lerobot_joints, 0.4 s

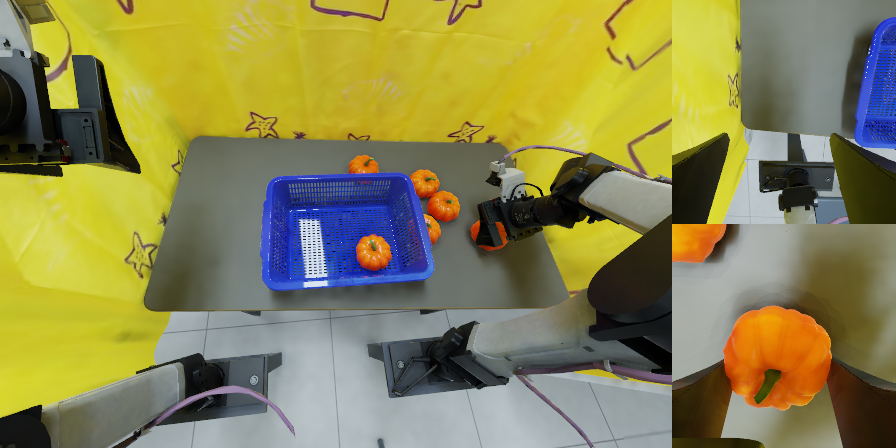R joints -41 100 61 -41 -16 -54, 255 -424 28, 32 9 -94, 26 -97 -1, 75. L joints 10 85 111 -87 4 9, 276 275 317, 50 2 -86, 1 -100 -1, 87. Camera 59 7 564, 42 -8 -90, -9 -100 5
{"right_j1.pos": -40.9, "right_j2.pos": 100.0, "right_j3.pos": 61.4, "right_j4.pos": -40.7, "right_j5.pos": -16.3, "right_j6.pos": -54.0, "right_grip.pos": 87, "left_j1.pos": 10.5, "left_j2.pos": 84.7, "left_j3.pos": 111.4, "left_j4.pos": -86.7, "left_j5.pos": 4.3, "left_j6.pos": 9.0, "left_grip.pos": 100}

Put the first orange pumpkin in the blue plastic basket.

{"right_j1.pos": -40.6, "right_j2.pos": 99.1, "right_j3.pos": 64.1, "right_j4.pos": -43.7, "right_j5.pos": -15.9, "right_j6.pos": -53.8, "right_grip.pos": 40, "left_j1.pos": 10.5, "left_j2.pos": 84.7, "left_j3.pos": 111.4, "left_j4.pos": -86.7, "left_j5.pos": 4.3, "left_j6.pos": 9.0, "left_grip.pos": 100}
